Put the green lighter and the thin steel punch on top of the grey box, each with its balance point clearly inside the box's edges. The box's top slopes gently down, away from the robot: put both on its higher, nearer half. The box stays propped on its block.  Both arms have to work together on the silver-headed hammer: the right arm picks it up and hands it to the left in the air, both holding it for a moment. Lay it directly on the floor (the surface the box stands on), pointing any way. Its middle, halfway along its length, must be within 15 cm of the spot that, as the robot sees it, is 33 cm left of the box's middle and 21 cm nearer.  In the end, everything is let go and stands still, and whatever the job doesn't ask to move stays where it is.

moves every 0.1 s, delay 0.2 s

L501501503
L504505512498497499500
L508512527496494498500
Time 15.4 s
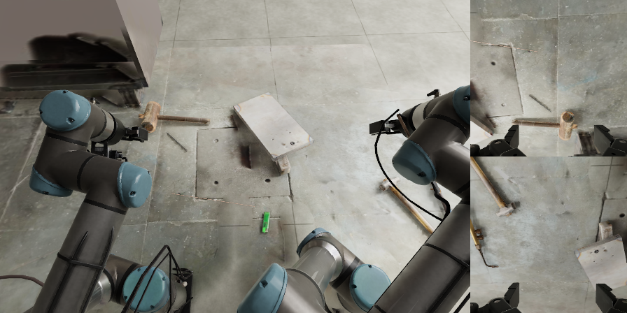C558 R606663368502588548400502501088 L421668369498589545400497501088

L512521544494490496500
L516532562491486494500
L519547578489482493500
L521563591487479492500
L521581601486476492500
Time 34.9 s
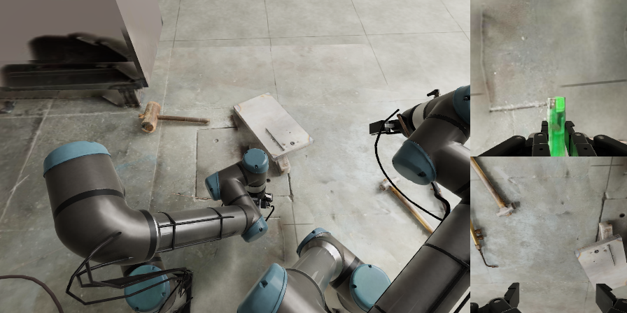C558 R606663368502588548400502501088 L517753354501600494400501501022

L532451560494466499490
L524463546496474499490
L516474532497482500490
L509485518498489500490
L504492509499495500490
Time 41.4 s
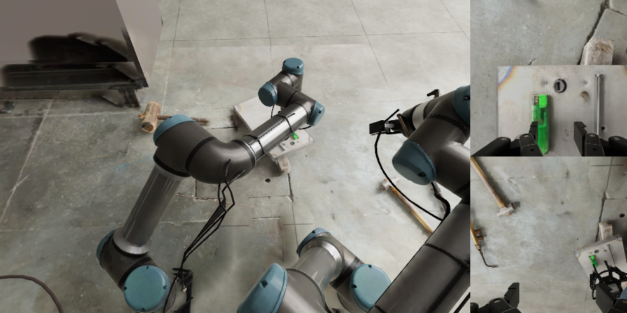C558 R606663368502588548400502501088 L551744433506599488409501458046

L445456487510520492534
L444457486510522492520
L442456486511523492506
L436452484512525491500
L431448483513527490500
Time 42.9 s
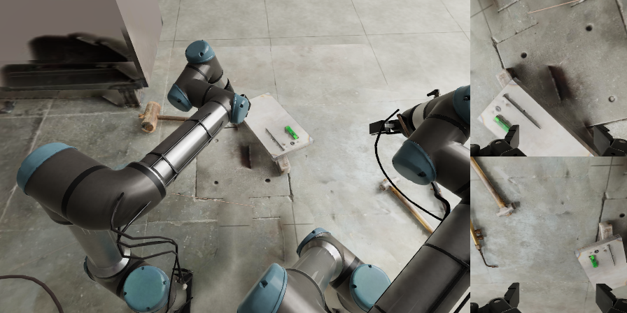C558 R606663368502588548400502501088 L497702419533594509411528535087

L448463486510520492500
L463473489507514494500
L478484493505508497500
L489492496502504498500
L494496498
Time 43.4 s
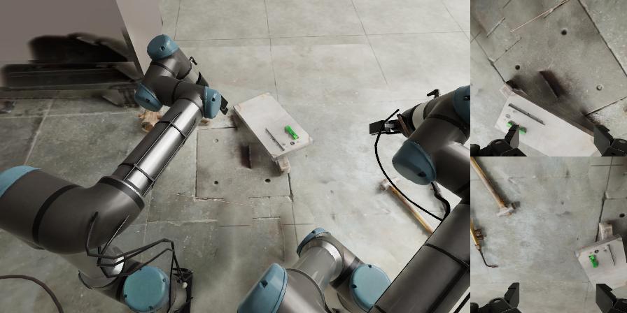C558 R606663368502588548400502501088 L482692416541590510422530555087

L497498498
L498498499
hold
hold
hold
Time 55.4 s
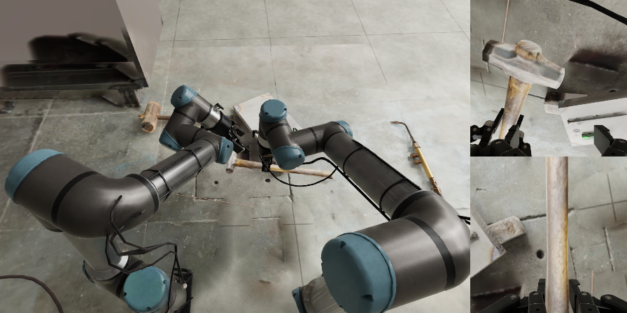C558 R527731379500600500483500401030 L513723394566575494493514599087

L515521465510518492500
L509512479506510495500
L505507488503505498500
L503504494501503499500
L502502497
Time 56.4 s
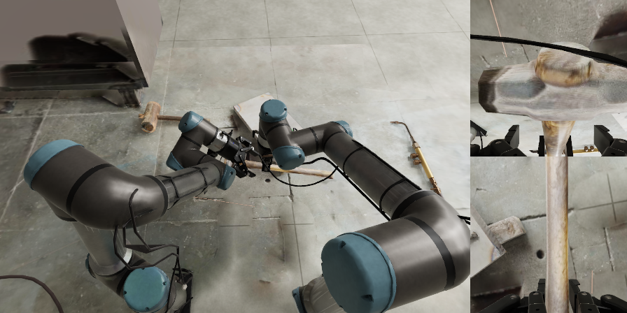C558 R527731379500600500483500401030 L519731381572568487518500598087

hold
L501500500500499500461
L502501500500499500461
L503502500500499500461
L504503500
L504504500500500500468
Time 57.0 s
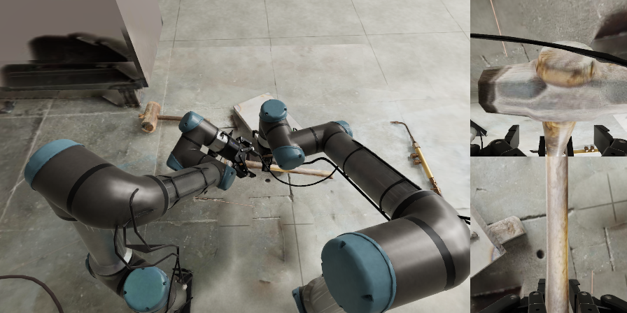C558 R527731379500600500483500401030 L520731380572568487517500598081

L504504499500500500482
L503504499
L503503499
L503503499
L503503500
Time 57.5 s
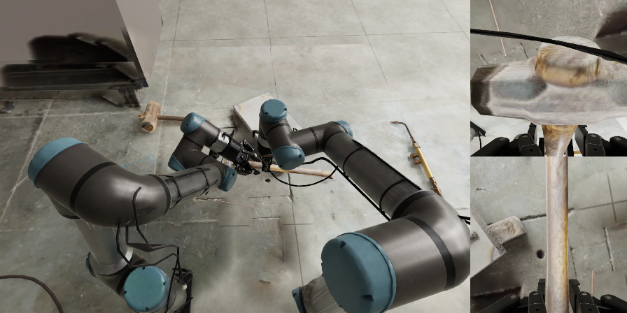C558 R527731379500600500483500401030 L521732380572568487517500599048

L503503500
L503503500
L503503500
L503503499
L502502499
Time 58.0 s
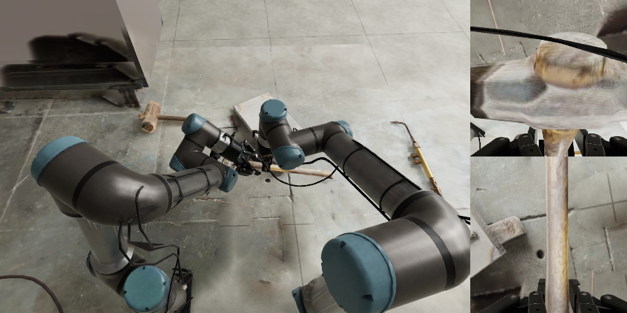C558 R527731379500600500483500401030 L522733380572568487517500599048

L502502499500500500460
L501502500500500500460
L501502500500500500460
hold
L500501500500500500460
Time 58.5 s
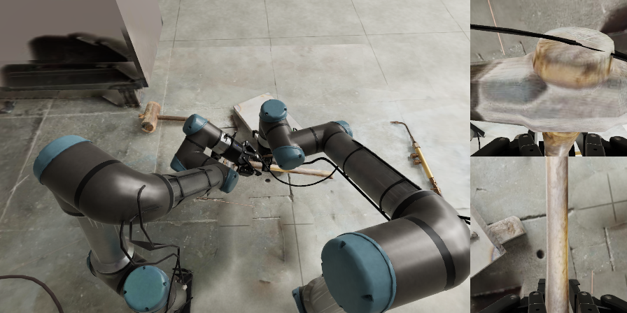C558 R527731379500600500483500401030 L523734380572568487517500599040

L500500500500500500470
L500500500500500500470
L500500500500500500470
hold
R500500500500500500530
R500500500500500500530
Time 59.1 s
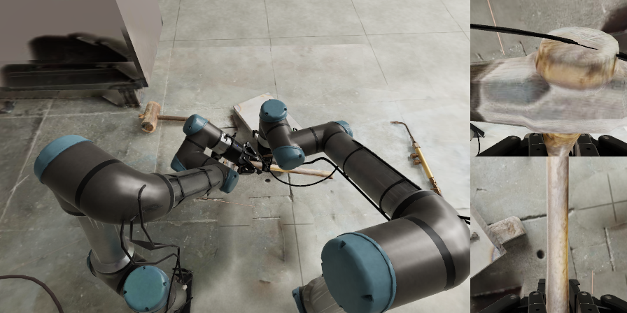C558 R527731379500600500483500401030 L523734380572568487517500599030

R500499500500500500540
R500498500500500500540
R502487499500500500540
R503476499500500500539
R511460498500500500524
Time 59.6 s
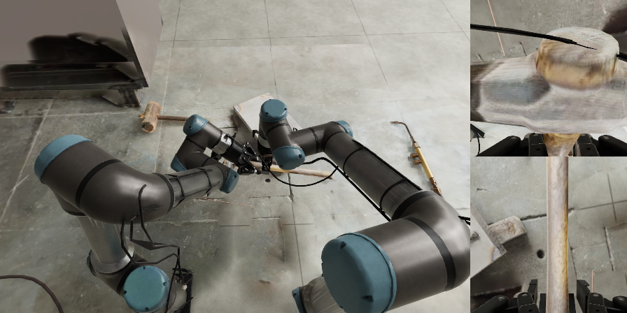C558 R527731379500600500483500401064 L523734380572568487517501599030

R518447497500500500518
R528441495500500500516
R536438493500500500505
R531452494
R523467495
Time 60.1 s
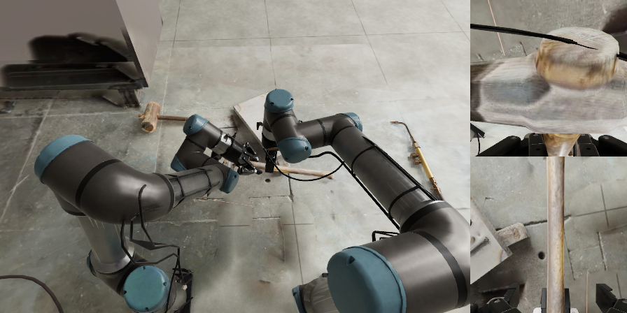C558 R532717379500600500483500401088 L523734380572568487517501599030

R514482497
R507491499
R503496500
hold
hold
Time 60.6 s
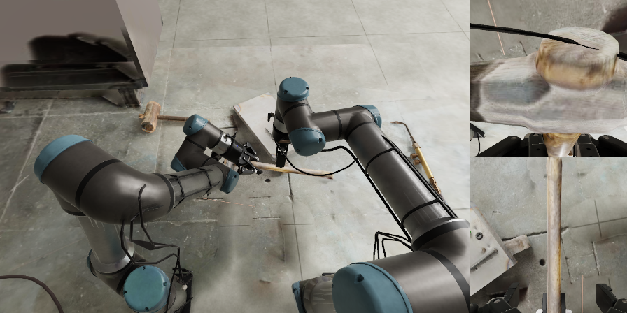C558 R537709377500600500483500401088 L523734380572568487517501599030

hold
R499502500
R499502500
R499502500
R499502500
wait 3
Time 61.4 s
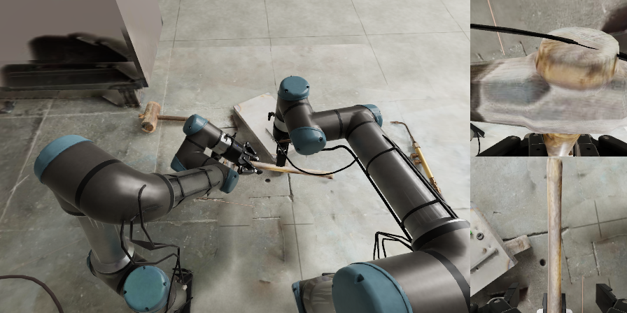C558 R537709378500600500483500401088 L523734380572568487517501599030

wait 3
L497502502
L489507507501501501490
L476515515501502503490
L459525523501503504490
L443534530501504505490
L427541534501505505490
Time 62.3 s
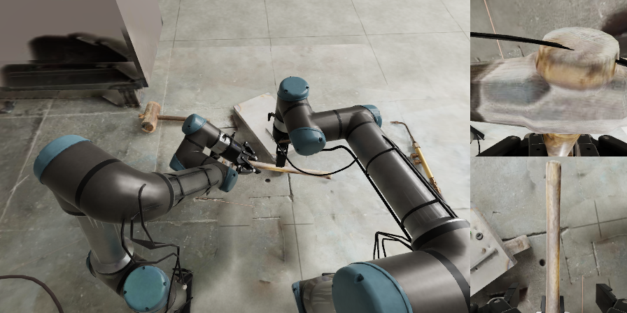C558 R537709377500600500483500401088 L519736382571569487518500598030

L413546535500507504490
L402549532499508503490
L395549526498508501490
L391547519497508499490
L392543511497508497490
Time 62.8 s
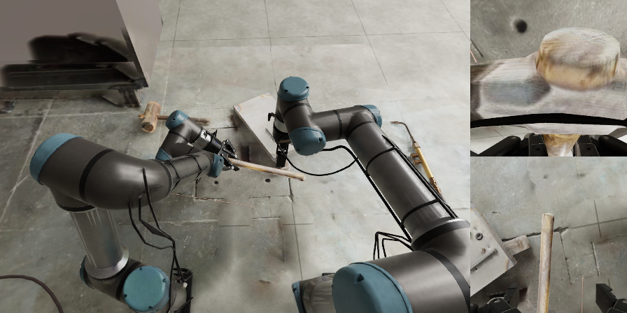C558 R537709377500600500483500401088 L495749392567573483525500597030

L397538504497507495490
L405533499497506493490
L417527495498505492490
L432521493498504493490
L451515493499503494490
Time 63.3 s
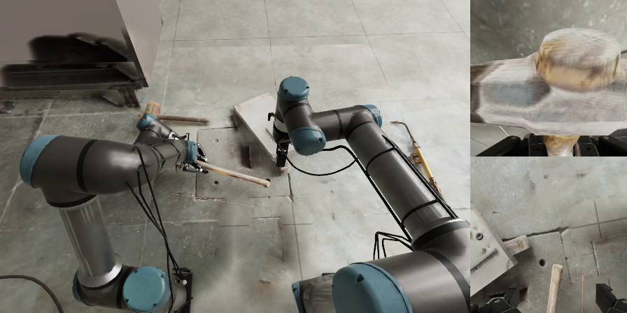C558 R537709377500600500483500401088 L464760394568570476532502595030

L468510494499501496490
L482506496
L491503497
L496502498
L498501499
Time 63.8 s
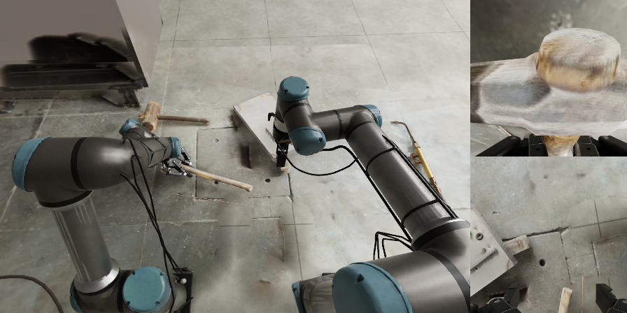C558 R537709377500600500483500401088 L452764393570566474534501594030

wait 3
L501502500
L501505500
L501507500
L501508500
L501508500
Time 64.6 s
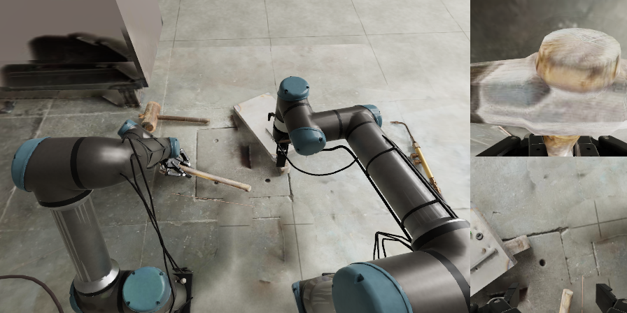C558 R537709377500600500483500401088 L452765392571566474534501594030

L500507499
L500505499
L500504499
L501503499500501500524
L501502499500501500524
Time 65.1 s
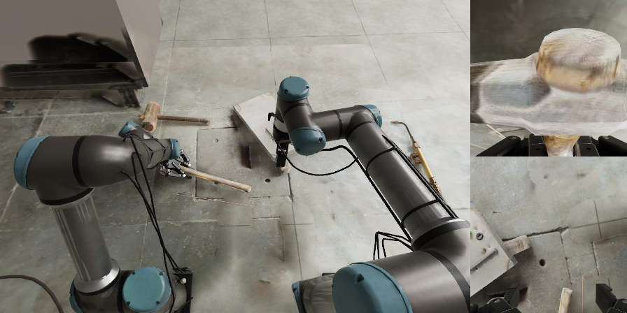C558 R537709377500600500483500401088 L452767392571566474534501594030

L501500500500501500524
L501499500500500500524
L497495502500500500524
L492492503500500500510
L483482507500500500534
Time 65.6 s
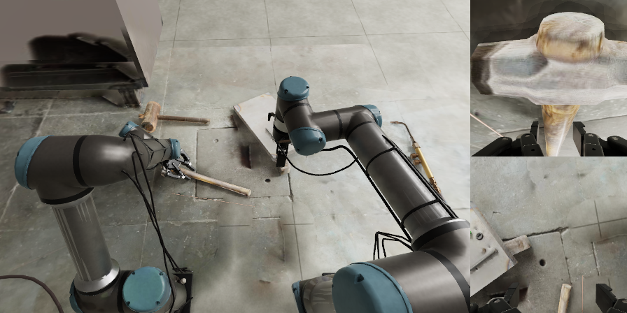C558 R537709377500600500483500401088 L452767392571565474534501594054

L474472510500500501534
L466460513500500501534
L460451515500500501534
L458444515501500500526
L458439515501500500512
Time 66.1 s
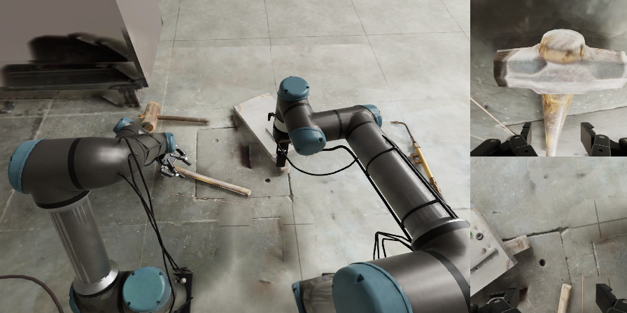C558 R537709377500600500483500401088 L445760395571565473534501594076

L468451511
L479466507
L488480504
L494490502
L497495501
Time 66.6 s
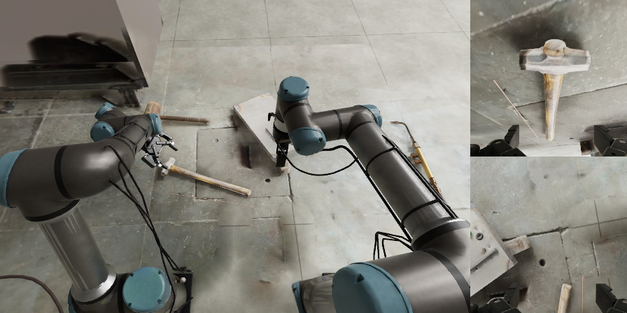C558 R537709377500600500483500401088 L436746399571565474534501594088

L498497500
L499498500
hold
hold
hold
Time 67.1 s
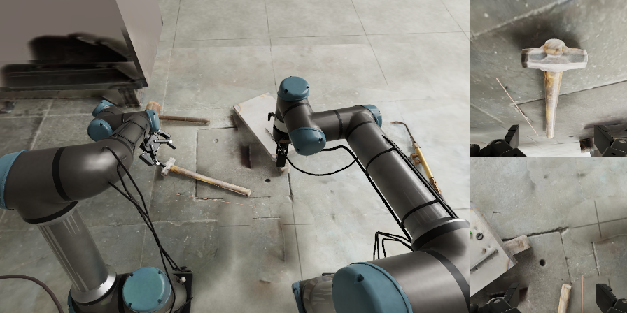C558 R537709377500600500483500401088 L435744399571565474534501594088

hold
hold
hold
hold
hold
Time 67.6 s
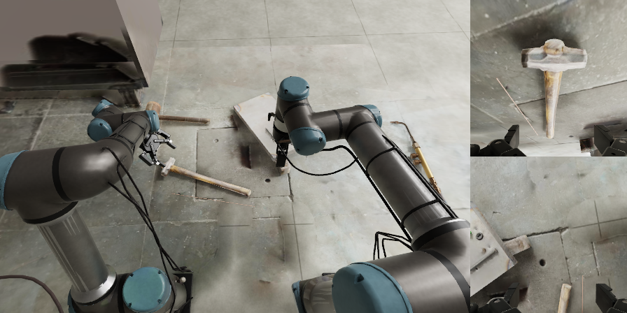C558 R537709377500600500483500401088 L435744399571566474534500594088

hold
hold
hold
hold
hold
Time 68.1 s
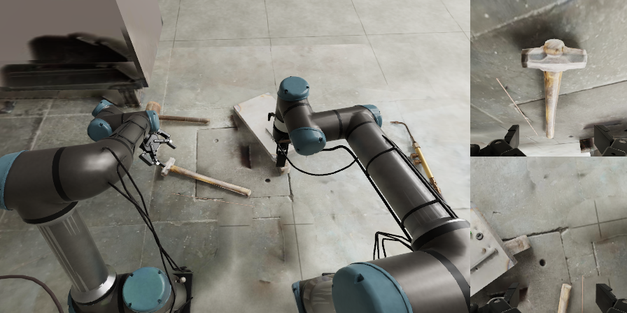C558 R537709377500600500483500401088 L435744399571566474534500594088

hold
hold
hold
hold
hold
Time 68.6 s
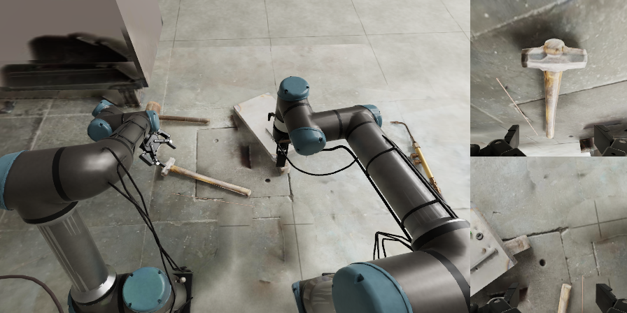C558 R537709377500600500483500401088 L435744399571566474534500594088

done
